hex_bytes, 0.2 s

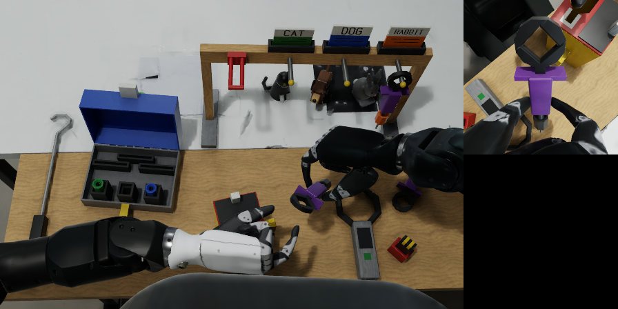R 137 738 306, -24 92 -31, -77 1 63, 21, tips 7 107 157, 7 149 173, 0 109 113, -18 110 112, -34 114 112. L 73 687 240, 70 28 66, 71 -14 -69, 39, tips 15 88 167, 17 150 174, 13 100 115, 31 105 113, 47 106 109. Camera 872, 0 89 45, 100 0 0

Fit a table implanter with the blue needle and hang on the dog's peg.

85B8008038129A88DBFFF800800800800800800800800800800800800800800800800800800800800800845800800800800800800800800800800800800800800800
